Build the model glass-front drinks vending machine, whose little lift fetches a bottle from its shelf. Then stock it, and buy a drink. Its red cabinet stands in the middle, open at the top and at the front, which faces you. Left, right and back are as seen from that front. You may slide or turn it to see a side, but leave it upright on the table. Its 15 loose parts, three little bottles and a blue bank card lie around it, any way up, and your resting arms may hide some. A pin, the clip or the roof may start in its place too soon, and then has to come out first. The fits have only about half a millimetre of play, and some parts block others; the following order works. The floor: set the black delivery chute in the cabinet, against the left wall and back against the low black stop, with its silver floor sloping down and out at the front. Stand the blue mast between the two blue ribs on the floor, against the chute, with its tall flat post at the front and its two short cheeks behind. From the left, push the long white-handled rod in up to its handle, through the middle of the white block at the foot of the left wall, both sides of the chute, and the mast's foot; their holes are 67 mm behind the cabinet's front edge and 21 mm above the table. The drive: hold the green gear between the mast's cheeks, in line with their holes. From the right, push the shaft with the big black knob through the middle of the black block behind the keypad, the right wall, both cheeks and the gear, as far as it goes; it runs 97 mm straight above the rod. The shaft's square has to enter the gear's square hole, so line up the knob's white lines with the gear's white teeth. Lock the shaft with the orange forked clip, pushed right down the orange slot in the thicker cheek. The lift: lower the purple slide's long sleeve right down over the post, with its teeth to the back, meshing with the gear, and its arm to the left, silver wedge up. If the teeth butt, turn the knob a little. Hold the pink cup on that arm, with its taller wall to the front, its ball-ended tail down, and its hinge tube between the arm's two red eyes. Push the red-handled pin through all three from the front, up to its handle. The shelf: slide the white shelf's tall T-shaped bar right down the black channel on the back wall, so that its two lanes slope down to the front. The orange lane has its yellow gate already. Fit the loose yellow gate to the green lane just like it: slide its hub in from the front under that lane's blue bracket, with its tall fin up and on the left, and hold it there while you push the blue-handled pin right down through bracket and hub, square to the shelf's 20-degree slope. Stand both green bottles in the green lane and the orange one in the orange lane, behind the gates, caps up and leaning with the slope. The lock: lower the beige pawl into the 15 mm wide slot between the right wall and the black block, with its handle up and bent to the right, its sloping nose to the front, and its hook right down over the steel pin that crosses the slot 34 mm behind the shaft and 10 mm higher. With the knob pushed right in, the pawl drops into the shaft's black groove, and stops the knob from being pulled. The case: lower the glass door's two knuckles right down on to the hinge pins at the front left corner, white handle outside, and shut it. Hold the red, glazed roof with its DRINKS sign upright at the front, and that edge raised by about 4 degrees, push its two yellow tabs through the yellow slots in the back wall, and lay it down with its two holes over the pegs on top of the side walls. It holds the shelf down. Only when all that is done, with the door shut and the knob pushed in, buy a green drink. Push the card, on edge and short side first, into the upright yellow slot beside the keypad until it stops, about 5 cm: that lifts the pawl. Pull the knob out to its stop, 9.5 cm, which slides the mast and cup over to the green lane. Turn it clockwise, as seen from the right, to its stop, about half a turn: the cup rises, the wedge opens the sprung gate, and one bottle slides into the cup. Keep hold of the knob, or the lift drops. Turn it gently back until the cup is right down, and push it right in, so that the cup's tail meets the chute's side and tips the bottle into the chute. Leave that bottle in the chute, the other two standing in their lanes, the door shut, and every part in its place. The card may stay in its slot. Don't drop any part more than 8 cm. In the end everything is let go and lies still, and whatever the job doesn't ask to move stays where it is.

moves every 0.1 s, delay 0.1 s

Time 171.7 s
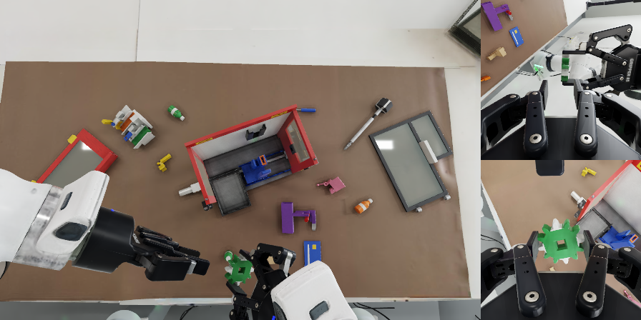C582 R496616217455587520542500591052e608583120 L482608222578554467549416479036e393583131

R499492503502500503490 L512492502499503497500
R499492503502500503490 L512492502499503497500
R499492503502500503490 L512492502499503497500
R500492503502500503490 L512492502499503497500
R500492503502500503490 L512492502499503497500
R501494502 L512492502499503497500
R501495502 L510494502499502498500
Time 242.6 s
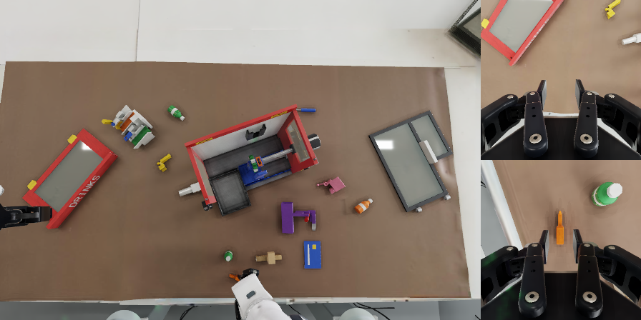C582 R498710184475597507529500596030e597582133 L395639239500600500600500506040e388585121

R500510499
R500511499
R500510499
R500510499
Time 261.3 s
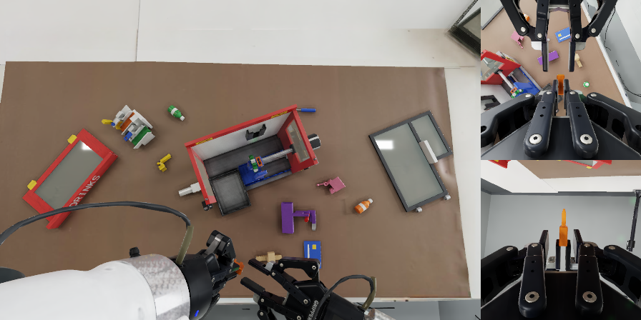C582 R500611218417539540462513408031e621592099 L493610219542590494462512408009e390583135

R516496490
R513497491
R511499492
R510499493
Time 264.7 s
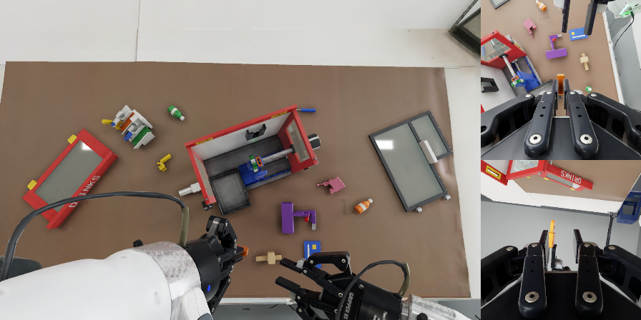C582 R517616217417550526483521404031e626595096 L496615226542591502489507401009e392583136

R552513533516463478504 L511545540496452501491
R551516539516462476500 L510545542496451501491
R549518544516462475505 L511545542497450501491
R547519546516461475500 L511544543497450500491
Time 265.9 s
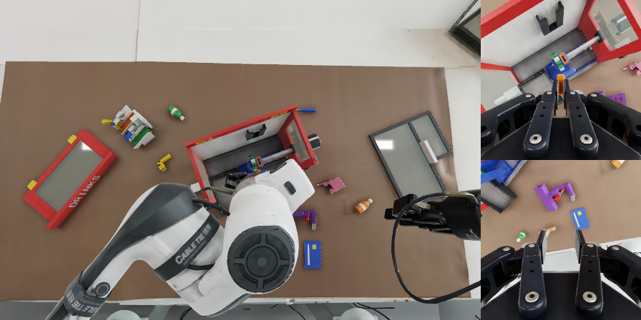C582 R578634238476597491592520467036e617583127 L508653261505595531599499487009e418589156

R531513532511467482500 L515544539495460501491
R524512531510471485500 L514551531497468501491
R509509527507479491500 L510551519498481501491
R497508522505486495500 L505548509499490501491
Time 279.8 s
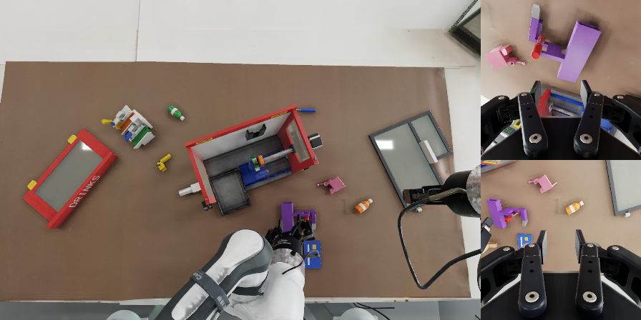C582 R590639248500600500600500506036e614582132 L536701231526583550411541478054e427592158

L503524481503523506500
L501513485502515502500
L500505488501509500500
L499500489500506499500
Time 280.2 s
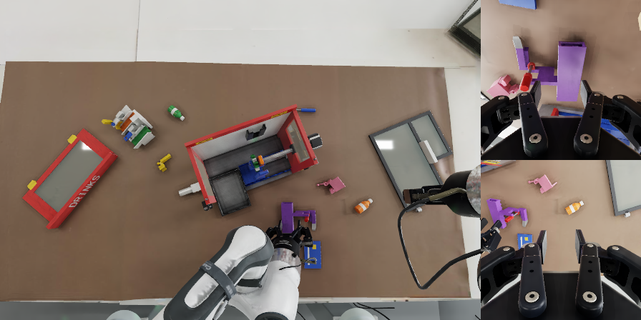C582 R590639248500600500600500506036e614582132 L537709228529583547406533499054e430594161

L498500490500505498500
L498500490500505498500
L498500490500505498500
L498500490500504498500
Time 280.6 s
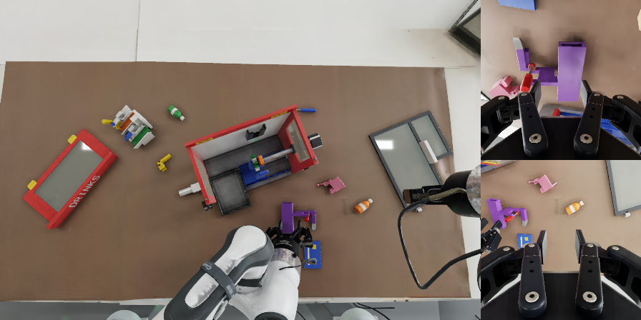C582 R590639248500600500600500506036e614582132 L538708228529583547406533499054e430594161

L498500489500504498500
L498500489500504498500
L498500489500504498500
L498500489499504498500
L498500489499504498500
L496501490499503499500
L496501491500503499500
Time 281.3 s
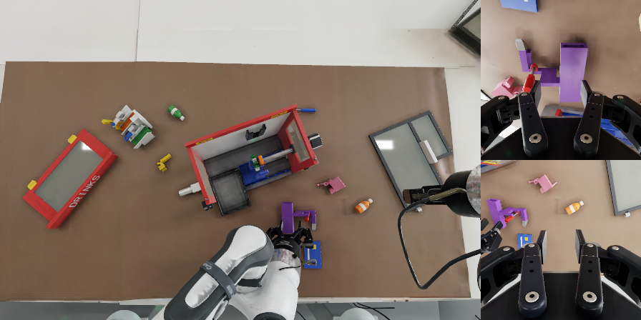C582 R590639248500600500600500506036e614582132 L538708228530583546406534501054e430594161

L496501491
L496501491
L496501491
L496501491
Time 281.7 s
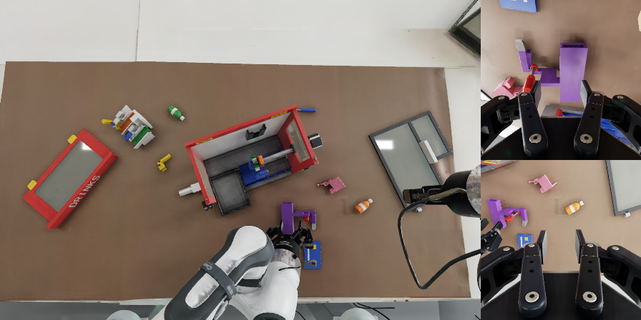C582 R590639248500600500600500506036e614582132 L538708228531583547406534502054e430594161

L495501493
L495499495
L496497497
L497496498
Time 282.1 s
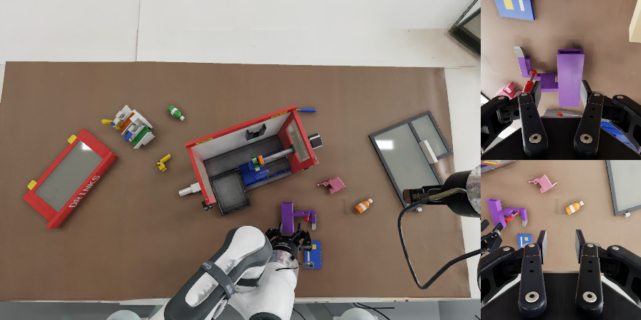C582 R590639248500600500600500506036e614582132 L538710226532583545406534504054e429594161

L497495498
L497495498
L497495498
L497495498
L497495498
L497495499
L498496499
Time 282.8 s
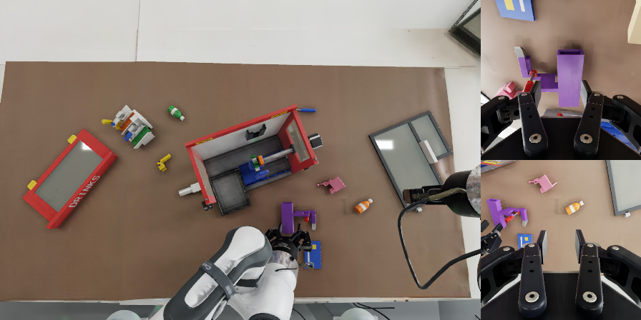C582 R590639248500600500600500506036e614582132 L538709226532583545406535504054e429594161

L498498500
hold
hold
hold
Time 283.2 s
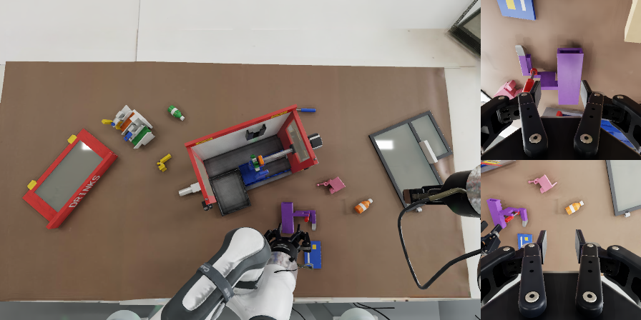C582 R590639248500600500600500506036e614582132 L537708226532583546406535503054e428594160

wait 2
L498503500
L497505499499499501500
L496506499
L496508500
L497509501
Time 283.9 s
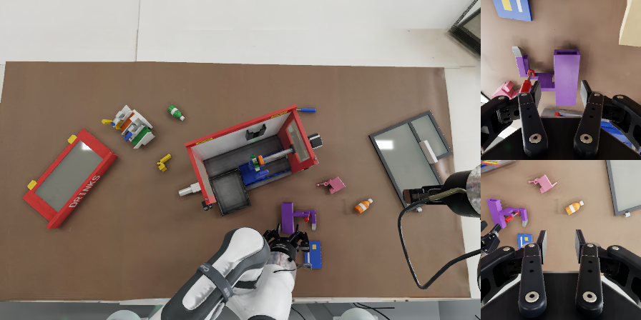C582 R590639248500600500600500506036e614582132 L536709225532583545406534503054e428594161

L498509501
L500510503
L502511504499500500500
L503511505
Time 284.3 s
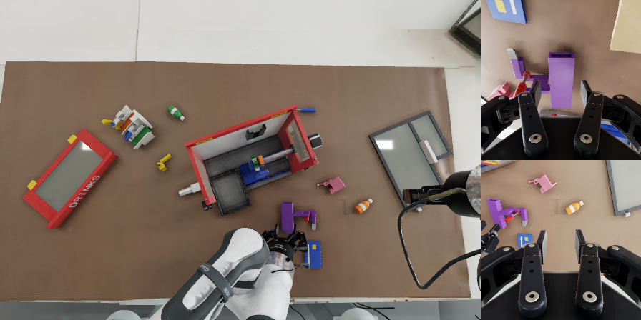C582 R590639248500600500600500506036e614582132 L535711225531583546406534502054e428594161

L505512506
L506515507
L507515507
L509516508
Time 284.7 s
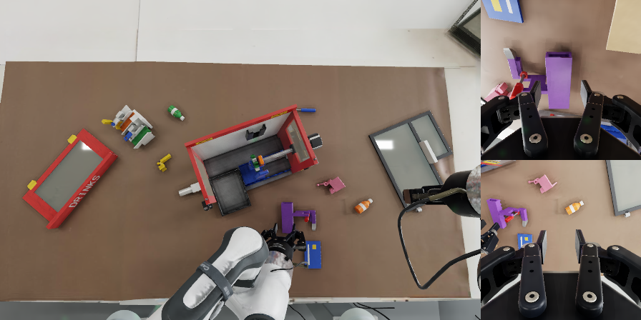C582 R590639248500600500600500506036e614582132 L534712226531583546406534502054e428594161

L511516509
L512515510
L514515511
L515516511
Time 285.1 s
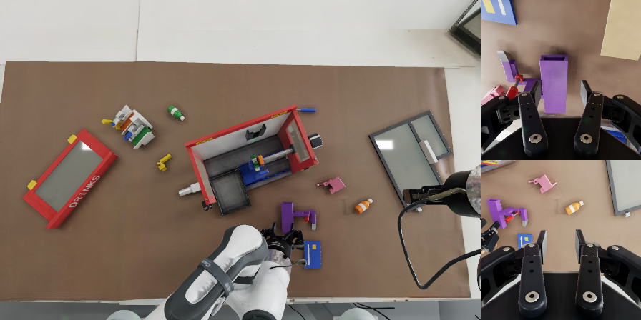C582 R590639248500600500600500506036e614582132 L534714226531584545406534501054e429595162

L516515511
L515513510
L514511509
L513509508
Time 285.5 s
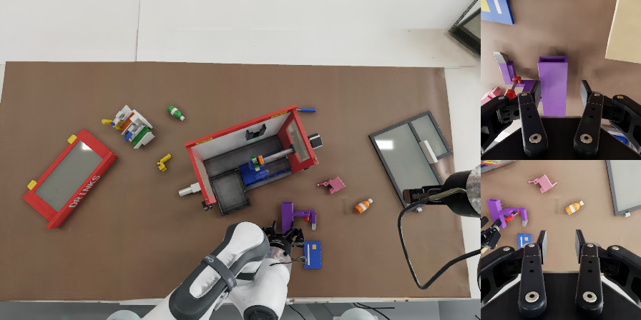C582 R590639248500600500600500506036e614582132 L534716227531584545406534501054e431596164

L513508507
L513507507
L512507507
L512507507
L512508507
L512507507
L512508507
L512508507
L512508507
L512508506
L512508506
L511507505
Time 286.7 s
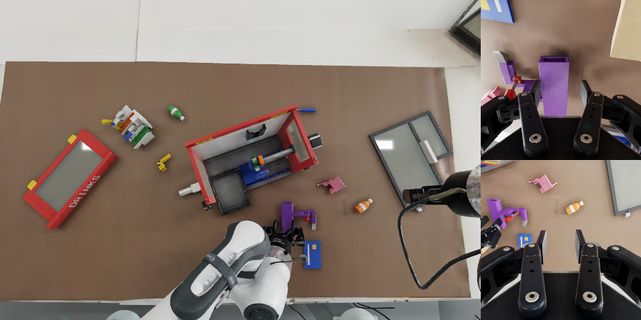C582 R590639248500600500600500506036e614582132 L535717228531584545406534501054e431596164

L510506504
L509505504
L509504503
L509504503
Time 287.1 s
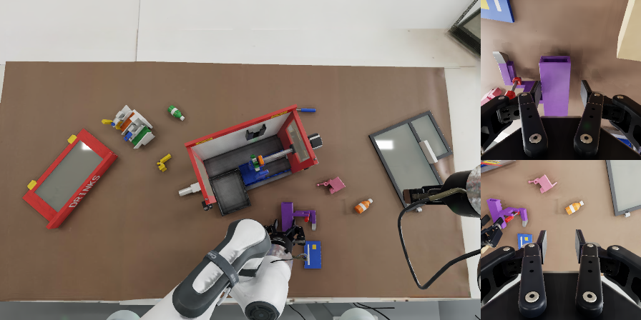C582 R590639248500600500600500506036e614582132 L535717228531584545406534501054e432597165

L508504503
L506504502
L505503502
L505503502
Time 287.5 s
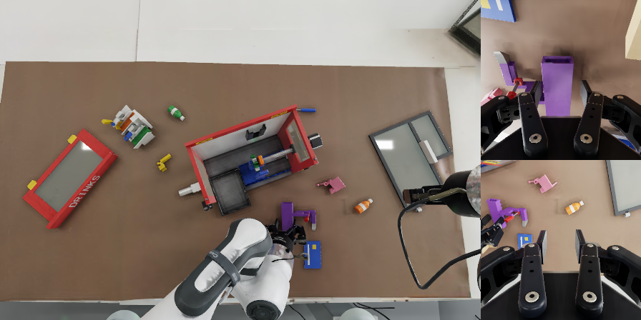C582 R590639248500600500600500506036e614582132 L536718229531584545406534502054e432597165

L505503502
L505503501
L505503501
L506503501
L505503501
L505503501
L505503502
L505503502
L505503502
L505503501
L505503501
L505503501
L504502501
L504502501
L503501501
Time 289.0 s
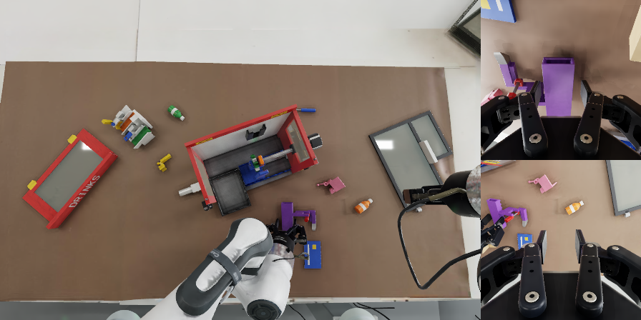C582 R590639248500600500600500506036e614582132 L537718229531584545406534502054e433598165

L503501501
L503501501
L503501501
L503501501
L503502501
L502502500
L502502500
hold
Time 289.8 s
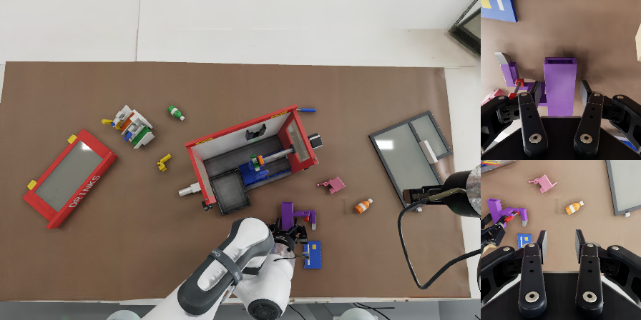C582 R590639248500600500600500506036e614582132 L537718229531584545406534502054e433598165

hold
hold
hold
L500500500500500500460
L500500500500500500460
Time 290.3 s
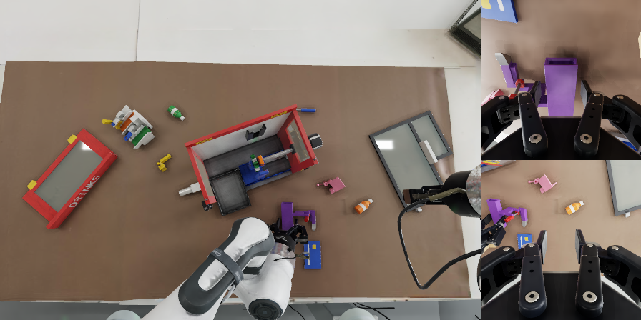C582 R590639248500600500600500506036e614582132 L537718229531584545406534502053e434598166

L500500500500500500460
L500500500500500500464
L500500500500500500464
L500500500500500500464
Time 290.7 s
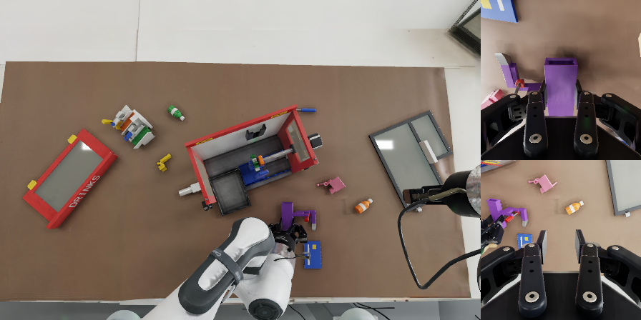C582 R590639248500600500600500506036e614582132 L538718229531584545406534502036e434598166

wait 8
L500486500
L500472500
L497453503499490498490
L491436506498481496490
L483430511498469493490
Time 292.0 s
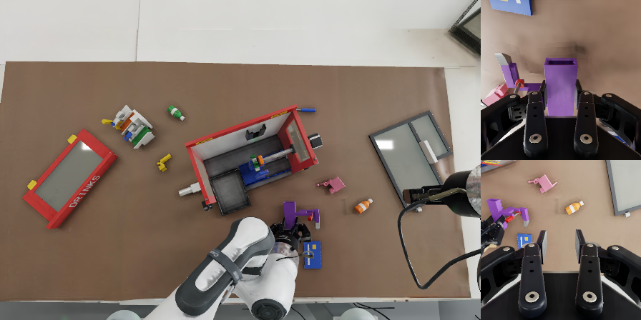C582 R590639248500600500600500506036e614582132 L540711231531583546408538493036e432596163

L477429512499461491490
L475439512499455487490
L476448510500453485490
L478457509501453483490
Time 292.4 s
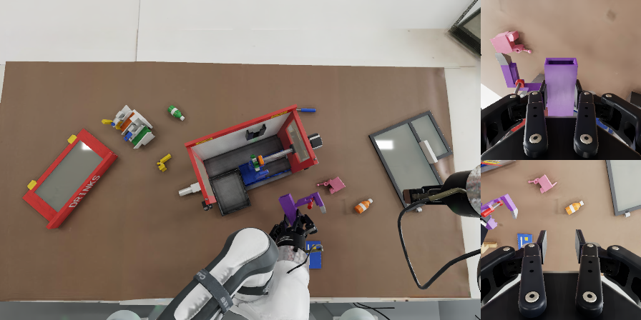C582 R590639248500600500600500506036e614582132 L536694236522580555421548462036e427592158

L479462511502454481490
L479464513505455480490
L478465516507456479490
L478465516510457478490
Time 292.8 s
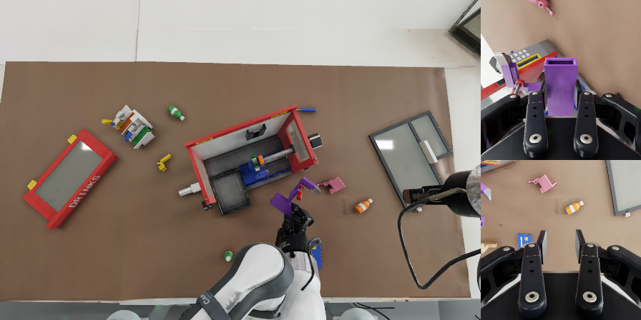C582 R590639248500600500600500506036e614582132 L533684240510576564459562433036e426591154

L478465516511458476490
L478466515513460475490
L478468515514461474490
L478469514515462473490
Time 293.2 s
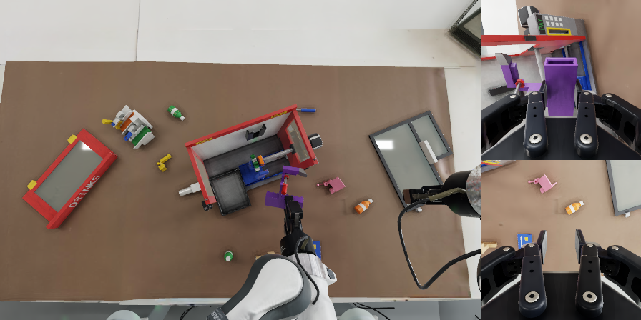C582 R590639248500600500600500506036e614582132 L529676246500567574508574433036e427591153

L479470514516463472490
L481471515517464471490
L482473515518466470490
L483475516520467470490
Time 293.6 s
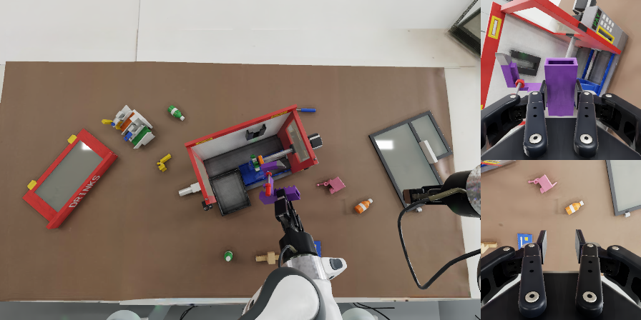C582 R590639248500600500600500506036e614582132 L525668250490557582554572457036e428591152

L484477516520469469490
L484477516521470469490
L485477516522471468490
L484475516524473467490
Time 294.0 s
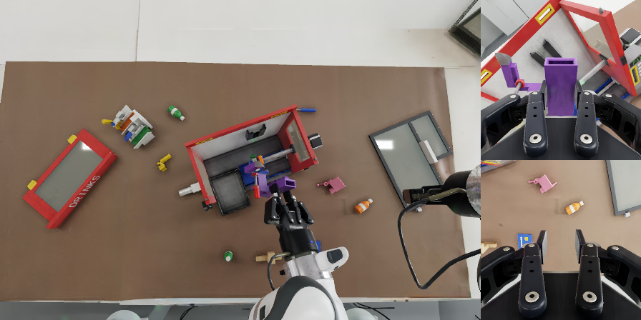C582 R590639248500600500600500506036e614582132 L521661255481544588586551493036e430592153

L485475515525474467490
L484481516523477470490
L484488516522480472490
L486506517515486482490
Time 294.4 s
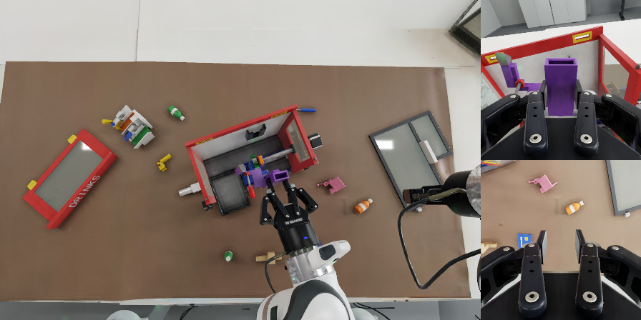C582 R590639248500600500600500506036e614582132 L518655261472530591596510527036e434594154

L487521517508492492490
L489519512503495499490
L491511507502497501490
L494502503
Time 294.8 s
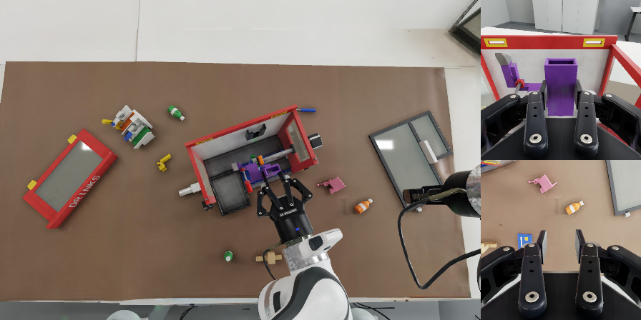C582 R590639248500600500600500506036e614582132 L516661264469527591594499533036e437596156

L494496501
L494494500
L494494500
L493495500500499503490
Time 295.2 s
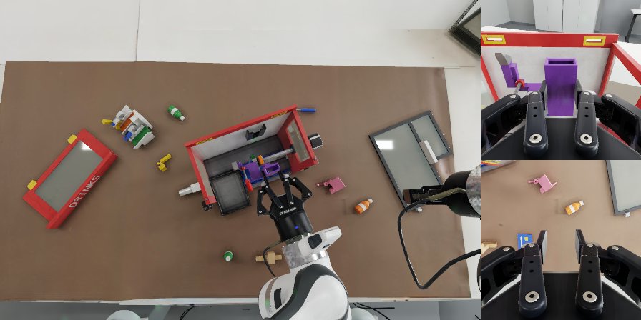C582 R590639248500600500600500506036e614582132 L516661265469526591594498533036e437597156

L493496499500499503490
L493496499500499503490
L493496499500499503490
L493496499500499503490
L493496499500499503490
L493497499499499503490
L493497499499499503490
L494497499
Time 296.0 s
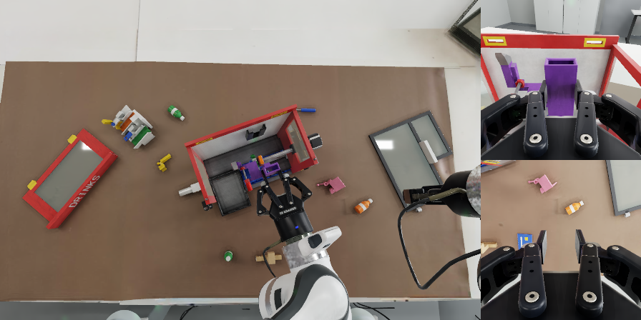C582 R590639248500600500600500506036e614582132 L516661265468526591594498534036e437597156

L495498499
L495498499
L495498499
L495498499
L495498499
L496498499
L497498499
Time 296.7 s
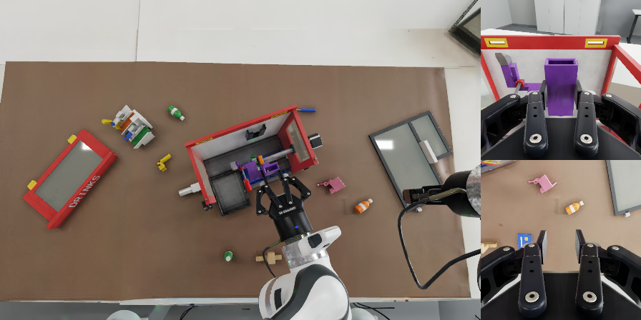C582 R590639248500600500600500506036e614582132 L515661265467525591594500534036e437597156

L497499498
L497499498
L498499498
L498499498
L498499498
L498499498
L498499498
L498499498
L498499498
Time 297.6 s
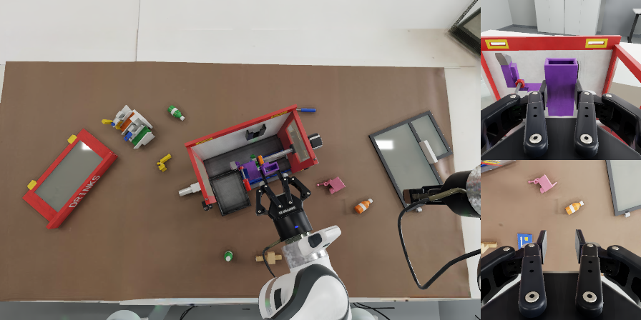C582 R590639248500600500600500506036e614582132 L515660265467525591594501534036e437597156

L498500498
L498501499
L498502499
L498503499
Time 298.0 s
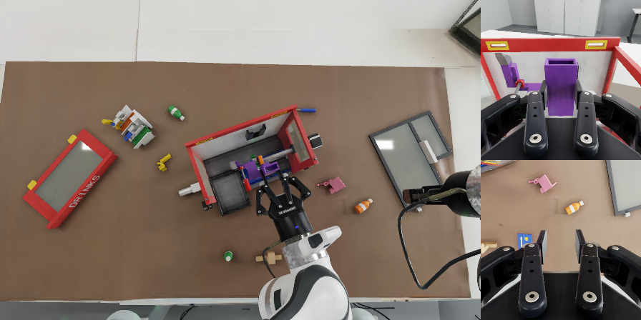C582 R590639248500600500600500506036e614582132 L515660265467525591594501534036e437596156

L498503498
L497505499500499499490
L495507499
L495507499501499498490
L496507499
L497507499
L498506499501500497490
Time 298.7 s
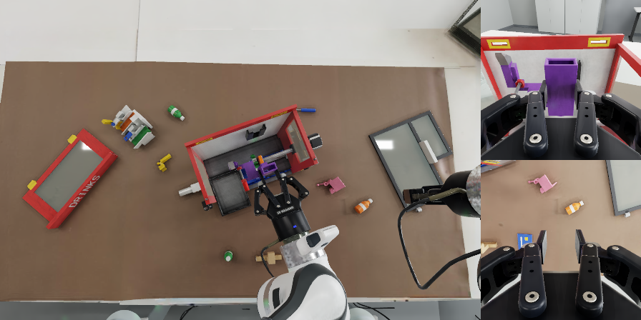C582 R590639248500600500600500506036e614582132 L514661265467525591594502534036e437596156

L499505499501500497490
L499504500501500497490
L500503500502500496490
L500503500502500496490
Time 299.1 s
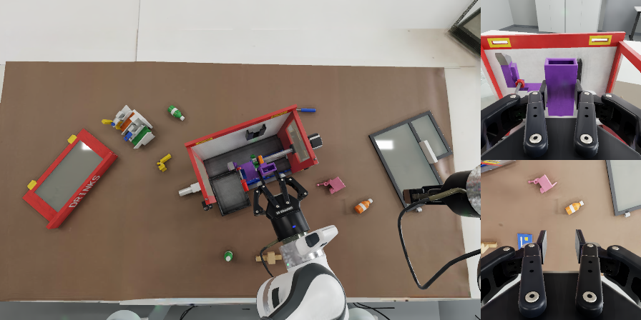C582 R590639248500600500600500506036e614582132 L513662265466526591594502534036e437596156

L500503500502500496490
L500503500501500497490
L500503500501500497490
L500502500
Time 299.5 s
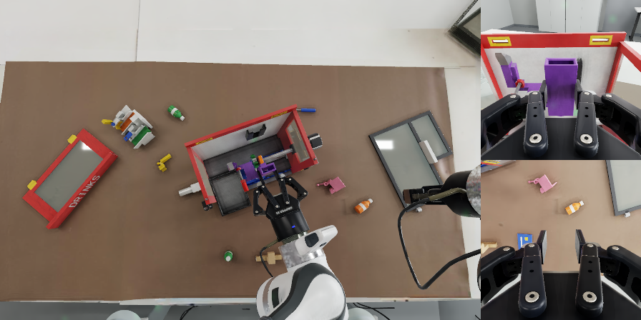C582 R590639248500600500600500506036e614582132 L513662265466526591594501534036e437596156

hold
hold
hold
hold
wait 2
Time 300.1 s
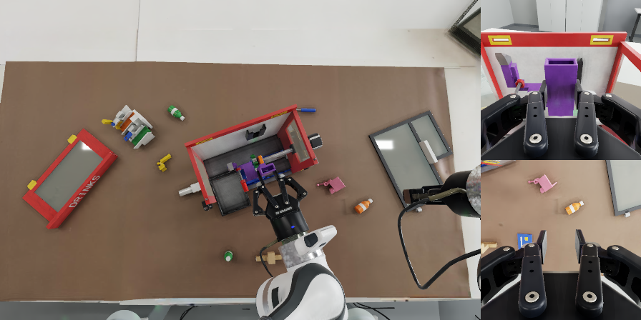C582 R590639248500600500600500506036e614582132 L513662265466526591594500535036e437596156

hold
hold
hold
hold
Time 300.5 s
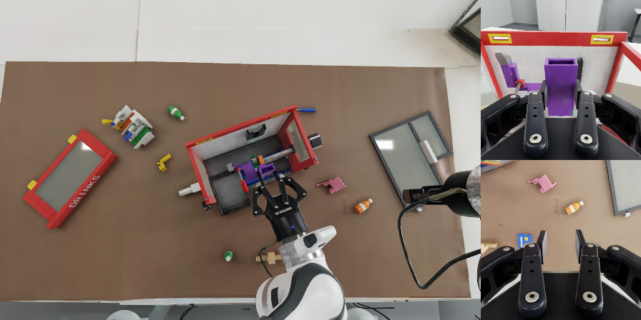C582 R590639248500600500600500506036e614582132 L513662265467526591594499535036e437596156

hold
hold
L501500501
L501501501
L501500501
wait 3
L501503501
L501506501
L501508501
L501510501
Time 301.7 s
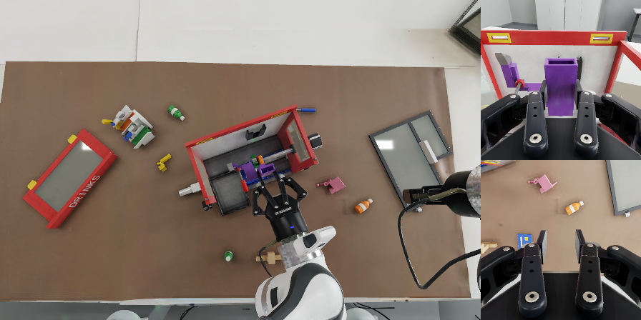C582 R590639248500600500600500506036e614582132 L513663265467526591594499534036e437596156

L501511501
L501511501
L501513501
L502515501
